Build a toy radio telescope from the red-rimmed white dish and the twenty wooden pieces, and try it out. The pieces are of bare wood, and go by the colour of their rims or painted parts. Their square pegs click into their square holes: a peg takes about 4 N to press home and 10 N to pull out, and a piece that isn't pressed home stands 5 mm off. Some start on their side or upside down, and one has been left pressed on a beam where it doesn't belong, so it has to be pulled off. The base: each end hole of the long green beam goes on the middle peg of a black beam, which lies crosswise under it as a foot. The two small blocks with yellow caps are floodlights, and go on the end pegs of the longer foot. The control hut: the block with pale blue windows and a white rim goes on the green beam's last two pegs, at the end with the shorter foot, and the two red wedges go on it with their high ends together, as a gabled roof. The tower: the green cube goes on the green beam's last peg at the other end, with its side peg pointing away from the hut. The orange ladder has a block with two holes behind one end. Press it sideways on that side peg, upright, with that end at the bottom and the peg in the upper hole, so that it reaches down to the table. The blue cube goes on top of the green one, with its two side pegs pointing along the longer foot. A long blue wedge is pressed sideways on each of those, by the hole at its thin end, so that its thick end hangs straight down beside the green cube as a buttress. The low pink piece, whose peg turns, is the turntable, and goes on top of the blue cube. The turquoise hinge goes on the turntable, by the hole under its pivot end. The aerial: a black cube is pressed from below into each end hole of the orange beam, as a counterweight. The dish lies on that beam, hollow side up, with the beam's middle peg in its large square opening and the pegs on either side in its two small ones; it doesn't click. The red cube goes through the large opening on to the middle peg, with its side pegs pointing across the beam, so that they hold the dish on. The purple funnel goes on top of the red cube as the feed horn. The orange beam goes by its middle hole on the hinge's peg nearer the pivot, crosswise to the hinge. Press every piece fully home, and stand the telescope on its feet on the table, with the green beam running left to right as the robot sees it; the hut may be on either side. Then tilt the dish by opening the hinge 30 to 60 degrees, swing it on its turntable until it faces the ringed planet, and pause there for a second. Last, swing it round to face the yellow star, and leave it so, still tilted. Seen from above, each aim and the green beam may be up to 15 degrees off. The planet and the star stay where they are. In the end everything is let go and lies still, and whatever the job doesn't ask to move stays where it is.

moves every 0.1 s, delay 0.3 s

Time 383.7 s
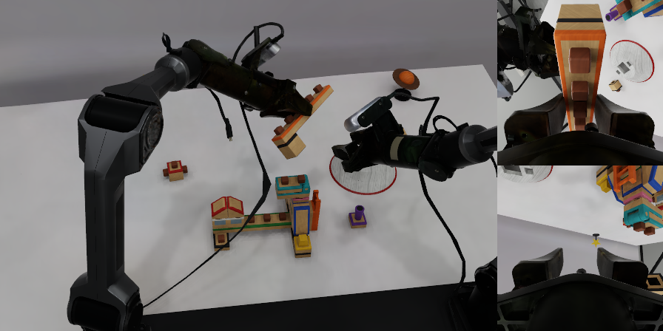C547 R544714468447556564424501435044 L522695469583555507449572546031

R523517530497508499500 L500508503498500496490
R517513524498506499500 L499510503
R517513524498506499500 L507511500497501496490
R519515526497506499500 L516511496496501493490
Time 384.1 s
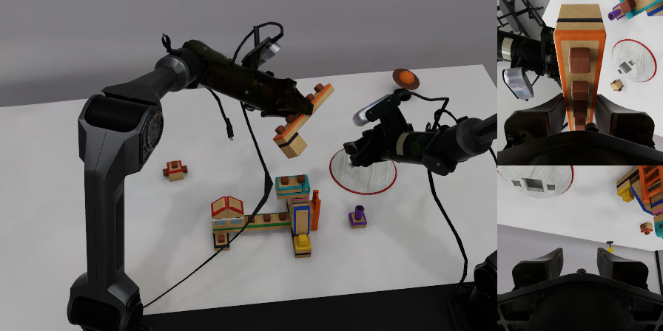C547 R551719475453559566419500442044 L523695469585553507450574545031

R524518531497508499500 L523512492495501491490
R519514523497506499500 L520510492496501493490
R519515523497506499500 L521510492496502492490
R521517526497507498500 L522509492496501491490
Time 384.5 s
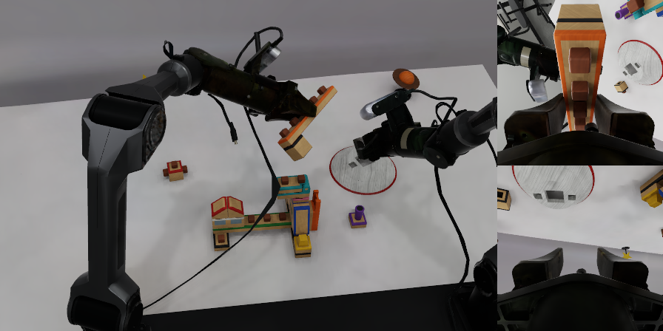C547 R557724483460563567414499449044 L527697469588547505455579542031

R527521530495509498500 L526511491495501490490
R521517522496507498500 L520510492496501493490
R522517522496507498500 L517508493497502494490
R523519524496507497500 L515507494497501494490
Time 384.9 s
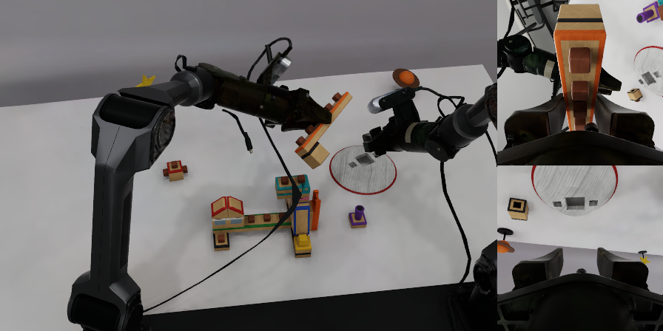C547 R564730491466566567410498456044 L534699466592538503464585538031

R528522529495509497500 L517508493497501493490
R522517522496507498500 L513507493497502495490
R523517522496507498500 L508506495499502497490
R523517523496507498500 L503503497
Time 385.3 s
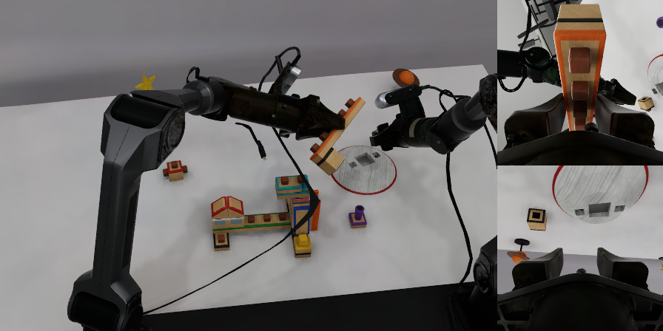C547 R571735498473570567407498464044 L540701465595532502470589534031

R524518524496507498500 L501502497
R521517520496507498500 L501502497
R515512514497505498500 L501503497
R511511511498503498500 L501502497
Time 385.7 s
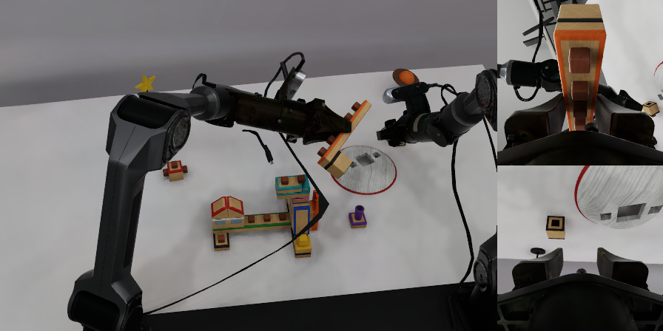C547 R577741506480573566404498473044 L541701464595530502471590533031

R509511510 L500501497
R509512510499502499500 L500499498
R508511509
R507509508499502499500
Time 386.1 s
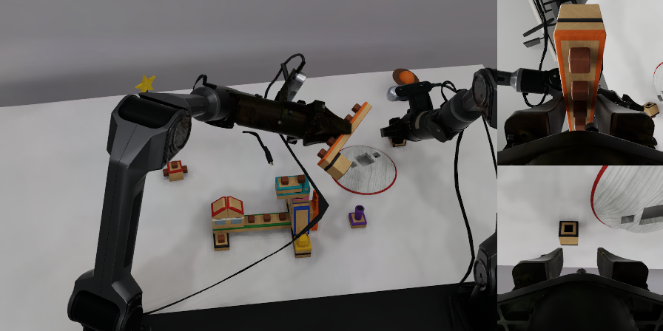C547 R580744509484575564403499477044 L542702464595530500472590533031

R507508507
R507507507
R508508507499502499500
R507506506
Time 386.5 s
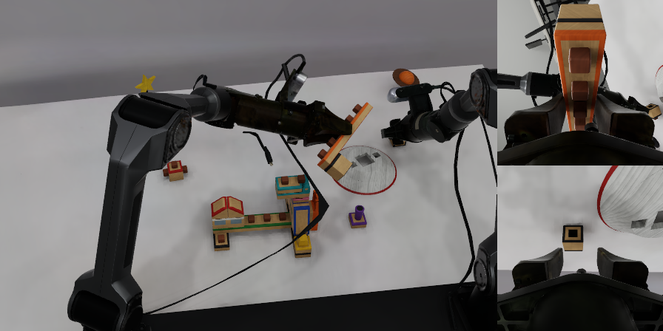C547 R582747511485575564402499479044 L542702463596529500473590534031

R505504504
R504502503
R504501503
R503501503
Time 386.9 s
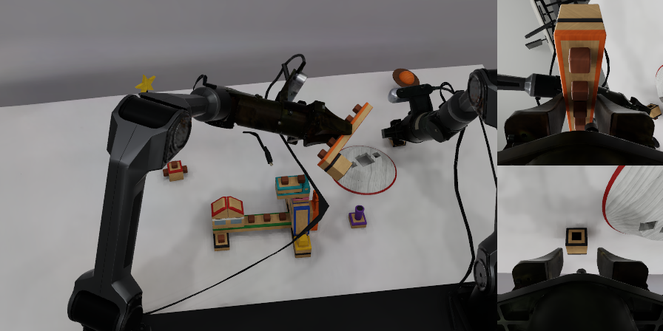C547 R583749512486576563402499480044 L542702463596529500473590534031

R504502502
R503502501
R502501501
hold
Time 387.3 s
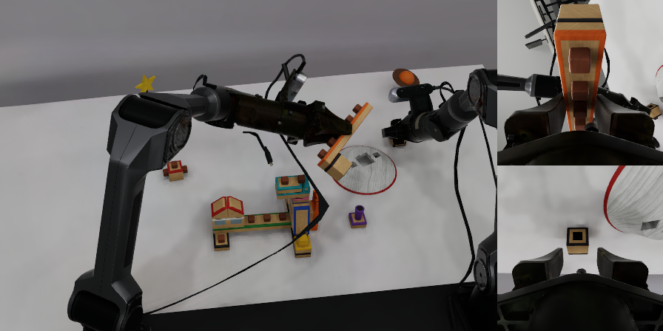C547 R583749513486576563402499481044 L542702463596529500473590534031

hold
hold
hold
R499507502500499500510
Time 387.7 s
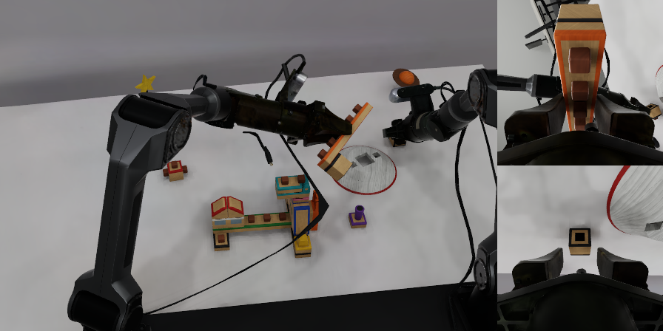C547 R584749513487576563402499481044 L542702463596529500473590534031

R499512504500499500510
R498515505500499500506
R498509505
R497506506
R497504506
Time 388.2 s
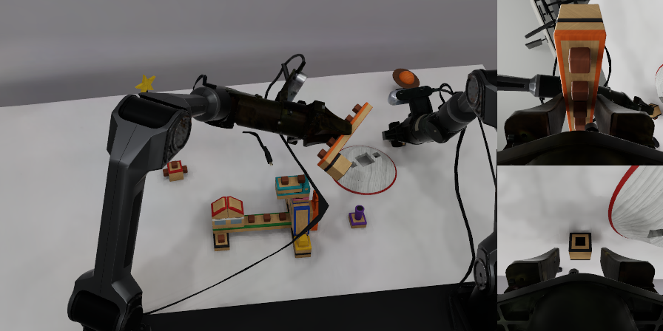C547 R584753513487577562402500480053 L542702463596529500473590534031

R496505506
R496505506
R497502505
R496502505
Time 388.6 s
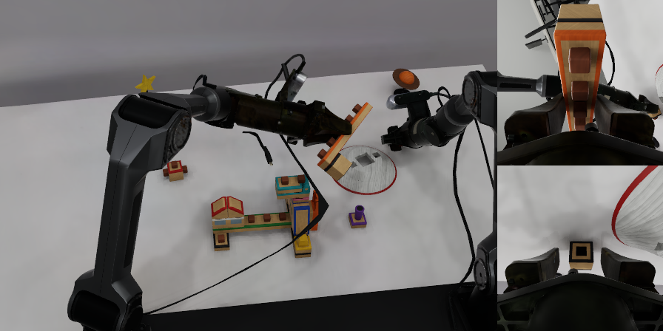C547 R584756514487578562402500480054 L542702463596529500473590534031

R496502505
R496501505
R496499504
R496497503
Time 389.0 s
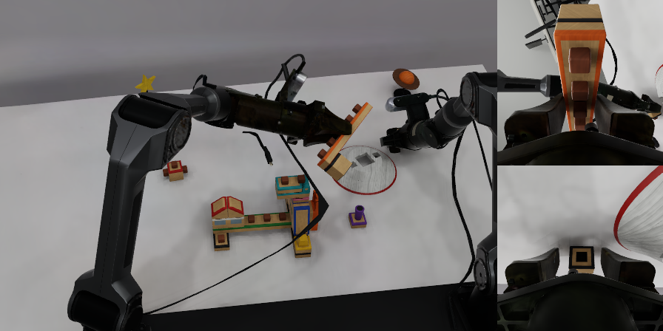C547 R584758515487578562402500480054 L542702463596529500473590534031

R496497503
R496497503
R497498502
R498499501
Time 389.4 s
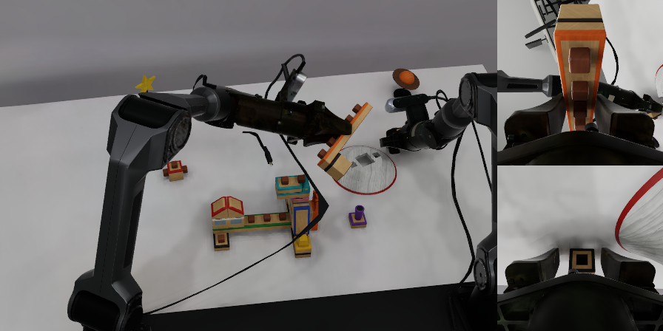C547 R584759515487577562402500480054 L542702463596529500473590534031

hold
hold
hold
R500500500500500500460
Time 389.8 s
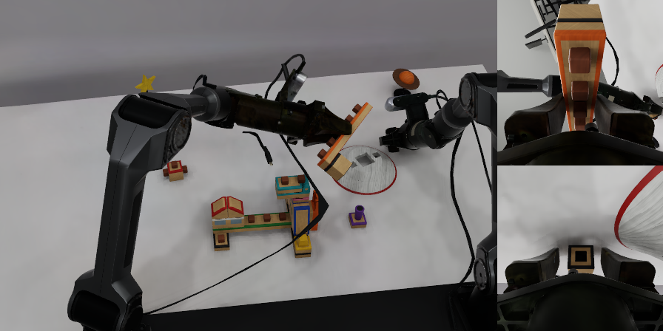C547 R583758516487576563402499480054 L542702463596529500473590534031

R500500500500500500460
R500500500500500500460
R500500500500500500470
R500500500500500500470
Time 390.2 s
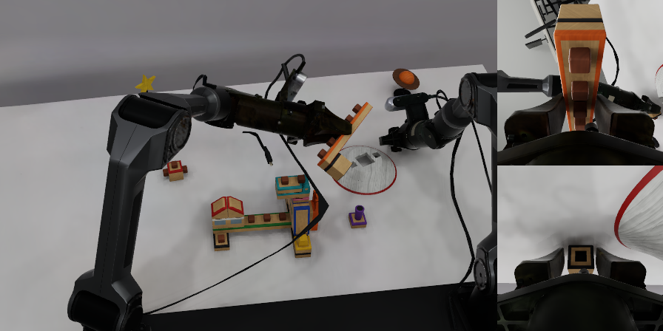C547 R583758516487576563402499480031 L542702463596529500473590534031

R500500500500500500470
R499485498
R498471496501499500490
R493460481505492501490
R487456467508485502490
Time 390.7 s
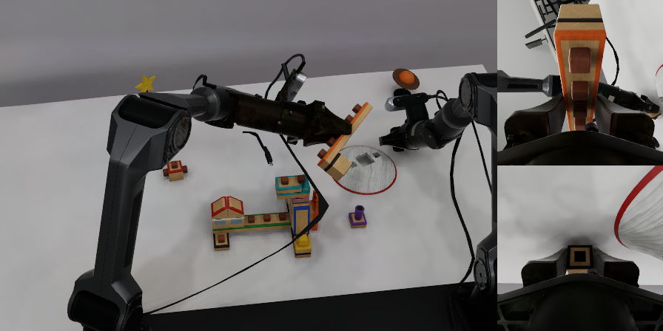C547 R583758516487576563402499480031 L542702463596529500473590534031

R482458457510480502490
R481458455511479503490
R481457455512479504490
R480457455512478504490
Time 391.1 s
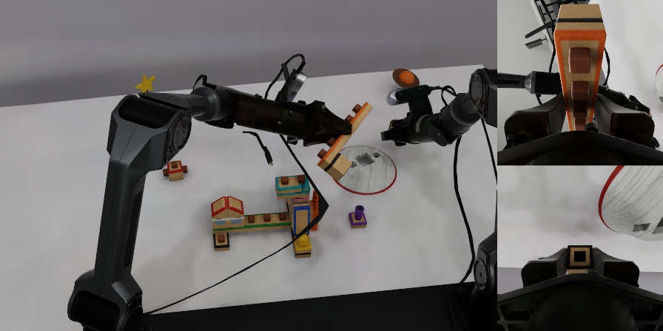C547 R579745508477571566405499467031 L542702463596529500473590534031

R480458454512478503490
R480458453513478503490
R479459452512478503490
R479459452512477503490
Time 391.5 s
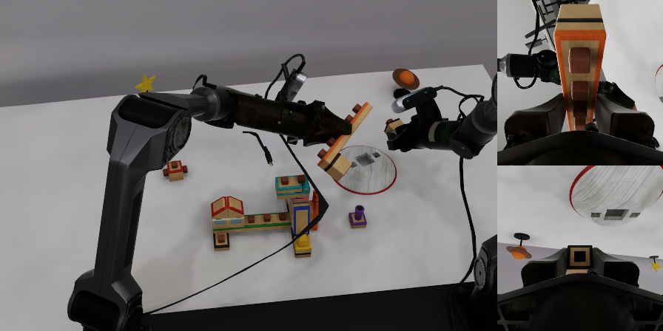C547 R574731494458561567415501447031 L542702463596529500473590534031

R479460451512477503490
R479460450511477504490
R477466463508482503490
R474470476506487502490
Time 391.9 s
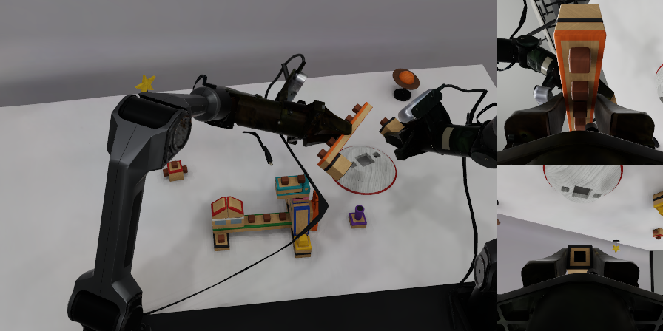C547 R567718480440549563431508428031 L542702463596529500473590534031

R483483487502493501490
R490492493500497501490
R497497496
R499497498
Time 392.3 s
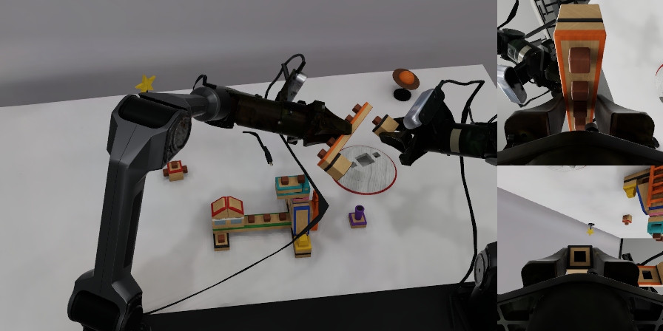C547 R561708471429542556443513419031 L542702463596529500473590534031

R499498499
R499498499
hold
hold
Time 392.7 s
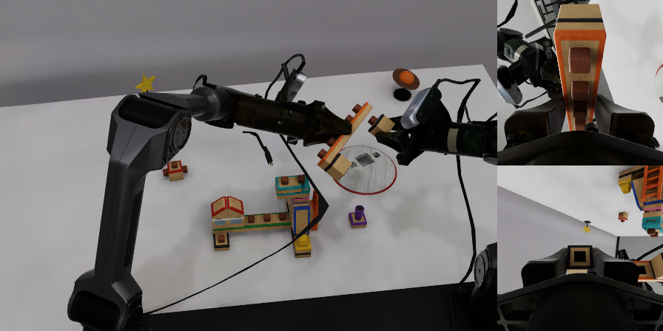C547 R560707471428542556444512418031 L542702463596529500473590534031

hold
hold
hold
R498499501
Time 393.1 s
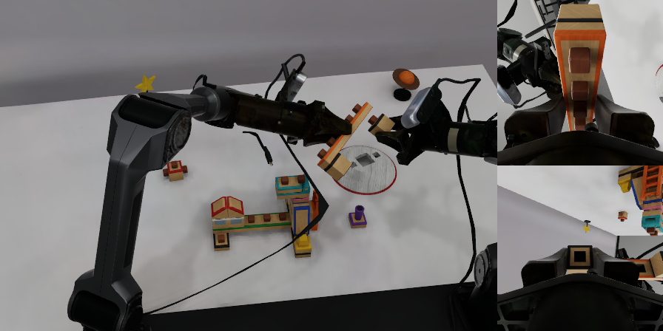C547 R560707471428542556444512418031 L542702463596529500473590534031

R496498503
R496499503
R498500503
R501501503
R502501504
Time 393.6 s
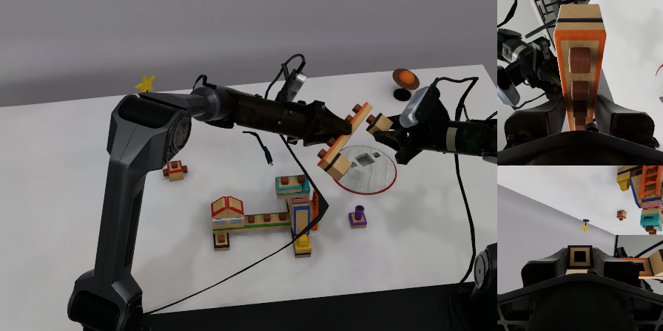C547 R558706471427542554445512417031 L542702463596529500473590534031

R502500504
R501500504
R500500503
R499499503
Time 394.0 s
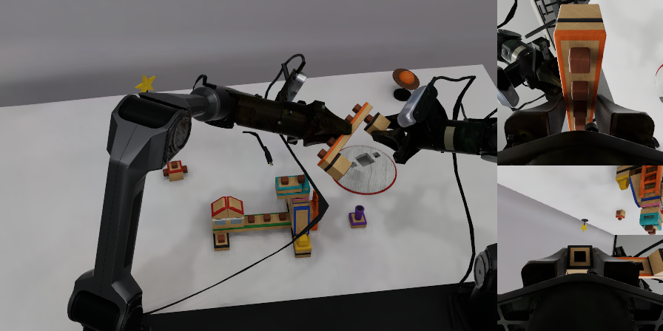C547 R558706471427542554445512417031 L542702463596529500473590534031

R499499503
R499499503
R499499503
R499499502
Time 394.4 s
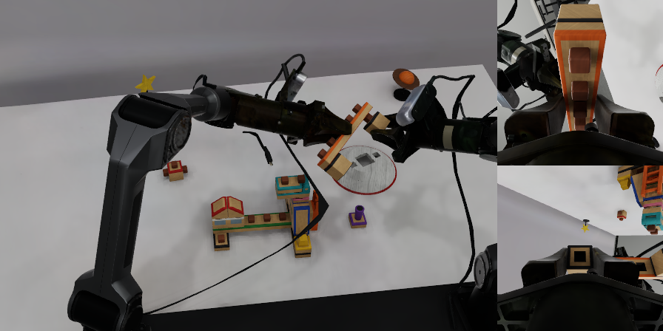C547 R557706471428542555444512418031 L541702464596529500473590534031

R500499502
R500499502
hold
hold
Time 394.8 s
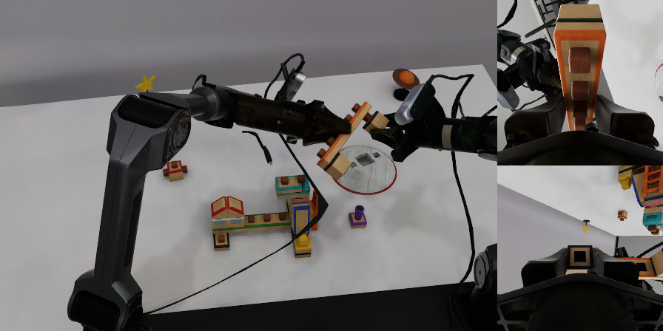C547 R557706472428543555444512418031 L541702464596529500473590534031

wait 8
R502501498
R505503497
R505503497
R505504494
R505506492
R506508490
R503507491
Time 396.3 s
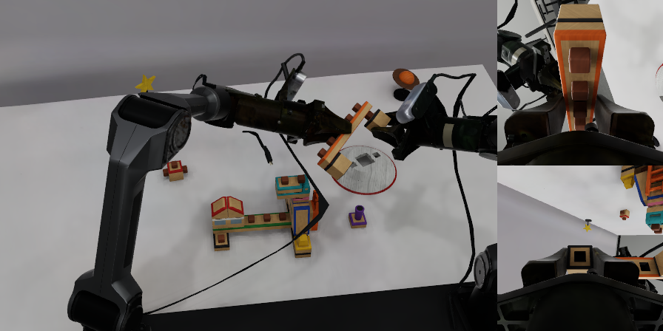C547 R558705473429542556443512419031 L542702464596529500473590534031

R500506493 L498501501
R498506494 L498501501
R499506494 L498501501
R500506494
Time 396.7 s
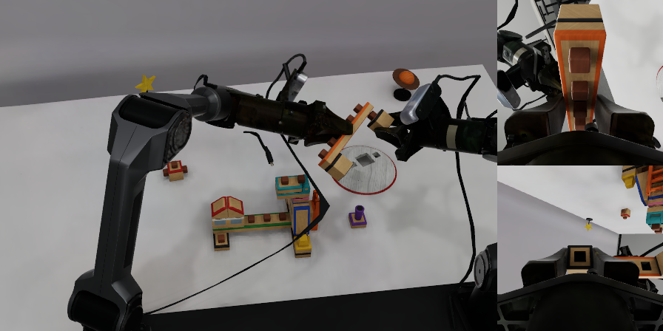C547 R559705472428541557443512419031 L542702463596529499473590534031

R500506494 L499500502
R500506494
R500506494
R500505495
R500504496
R500503497
R500502498
hold
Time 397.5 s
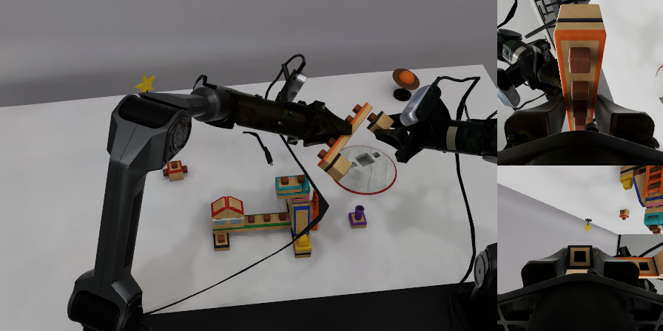C547 R559706471428542556443512419031 L542702463596529500473590533031

hold
hold
R499499501
R497497503
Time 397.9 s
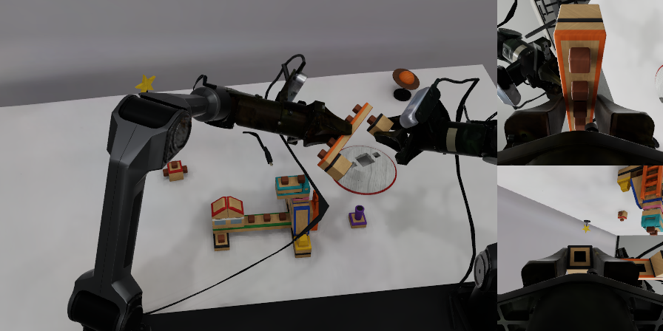C547 R559707471428542555444512418031 L542702463596529500473590533031

R497497503
R498497503
R499497505
R499496506
R499496506
R500496506
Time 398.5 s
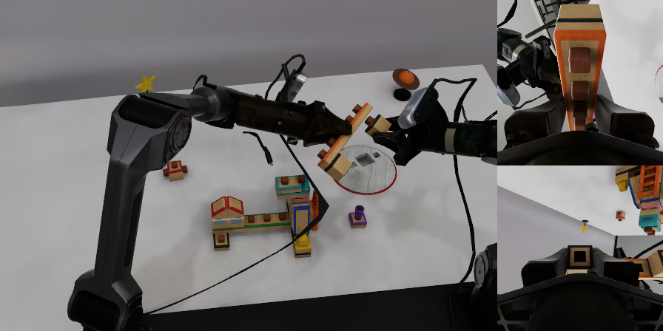C547 R558707470428542554445512417031 L542702463596529500473590533031

R500495506
R499495507
R500495507
R500496506
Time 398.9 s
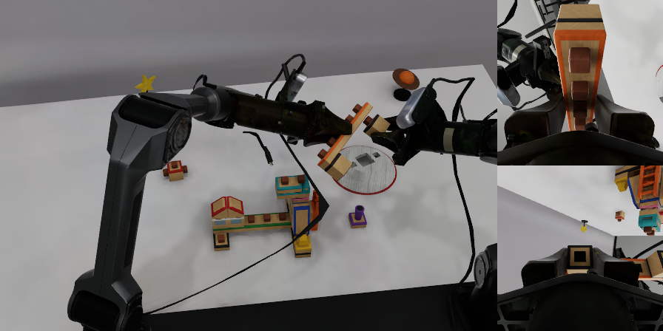C547 R557707470427543554445512417031 L542702463596529500473590534031

R501496506
R501496506
R502496506
R502496506
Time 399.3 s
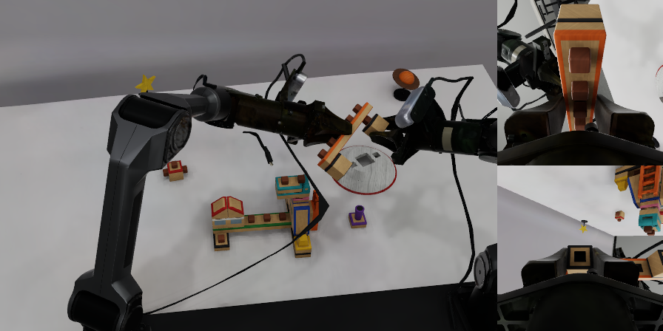C547 R557707471427543554445512417031 L542702463596529500473590534031

R501496505
R501497504
R500497502
R500498501
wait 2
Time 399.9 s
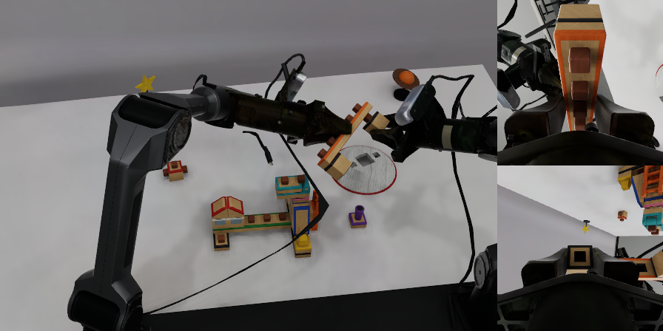C547 R558706472428543555444512418031 L542702464596529500473590534031

hold
R503501498
R505502497
R504503497
R505504494
R505506492
R505507490
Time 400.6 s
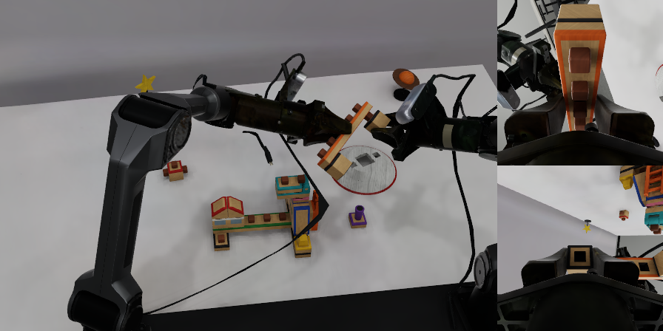C547 R558706472429542556443512419031 L542702464596529500473590534031

R501505492
R498504494
R497503495
R497503495
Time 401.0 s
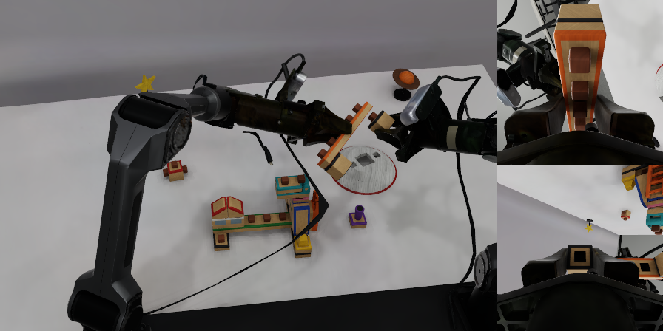C547 R560706472429542557442512419031 L542702464596529500473590534031

R498503495
R499503495
R499503495
R499503495
R498503495
R498502496
R499502497
hold
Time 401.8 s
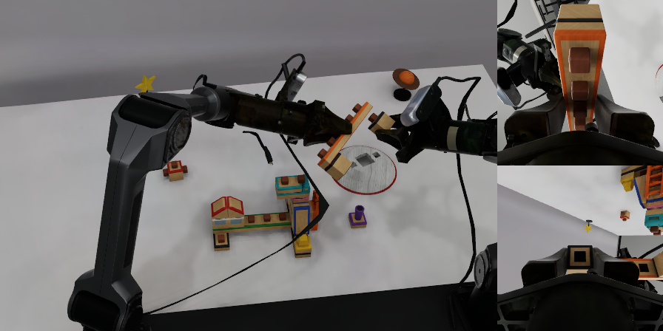C547 R560707471429542556443512419031 L542702464596529500473590534031

hold
hold
hold
hold
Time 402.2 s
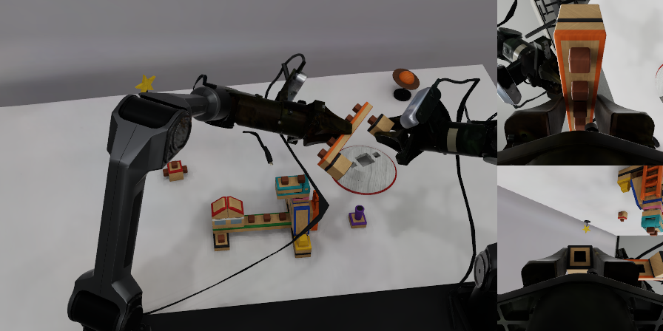C547 R560707470428542555444512418031 L542702464596529500473590534031

R498498502
R496496504
R496495505
R498495505
R500496506
R500497506
R500497506
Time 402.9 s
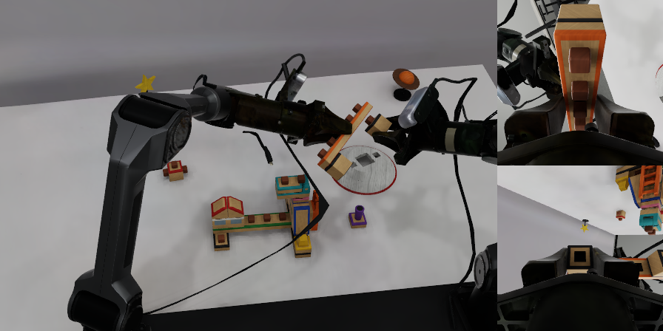C547 R558706470427542554445511417031 L542702464596529500473590534031

R500497506
R501497507
R501496508
R501496507
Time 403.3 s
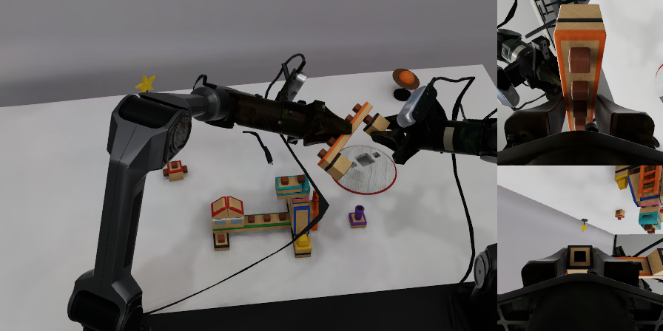C547 R557706470427542554445511417031 L542702464596529500473590534031

R502497507
R502497506
R502496506
R502496507
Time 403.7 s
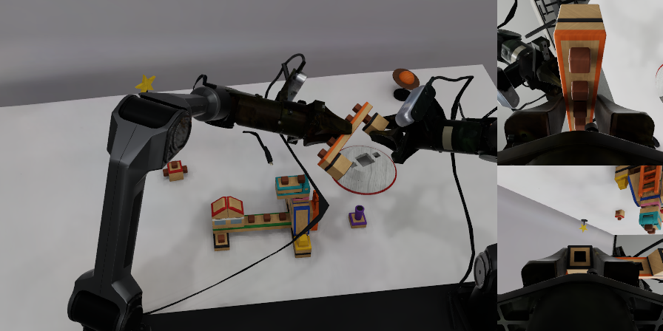C547 R557706471427542554445511417031 L542702464596529500473590534031

R502496506
R501497504
R500497502
R500498501
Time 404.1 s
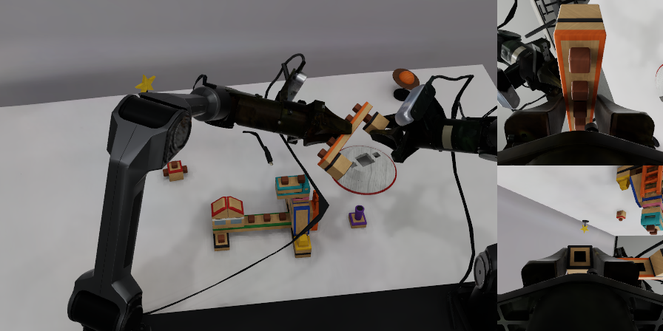C547 R557706472428543555444512418031 L542702464596529500473590534031

R500498501
R500498501
R500498501
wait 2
R503501499
R505502497
R504503496
R505504494
R506506492
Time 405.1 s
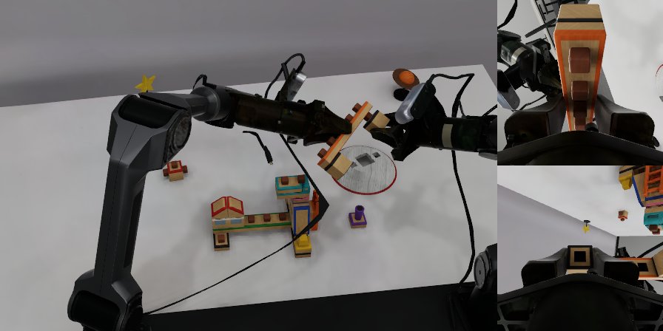C547 R558706472429543555444512418031 L542702464596529500473590533031

R506508491
R502508492
R498507493
R497507493
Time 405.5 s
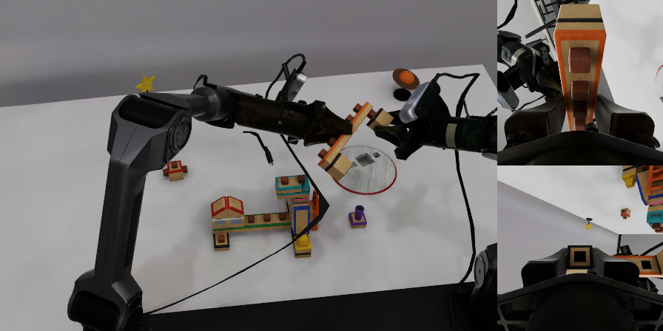C547 R560705472429541557443512419031 L542702463596529500473590534031

R498508494
R499508494
R500508494
R500508494
R500508494
R499507495
R499506496
R500505497
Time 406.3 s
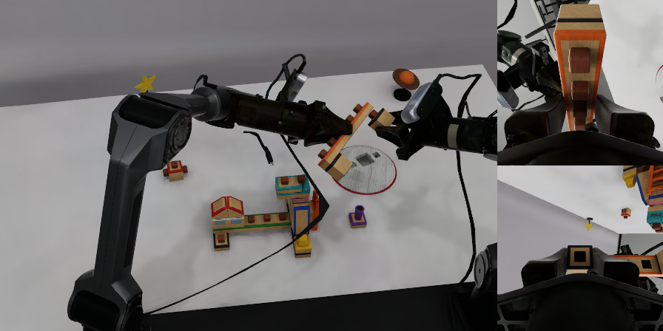C547 R560705472428541557443512419031 L542702463596529500473590534031

R500504498
R500503499
hold
hold
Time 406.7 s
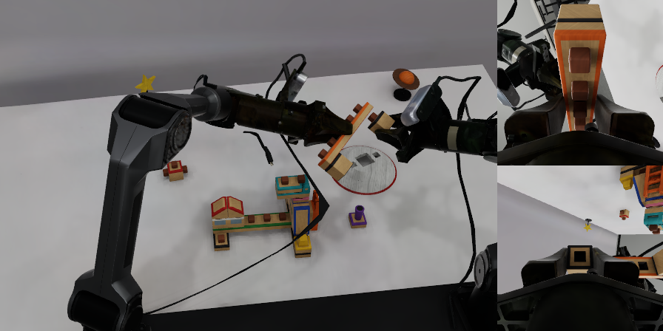C547 R560706471428542556443512418031 L542702463596529500473590534031

hold
hold
hold
hold
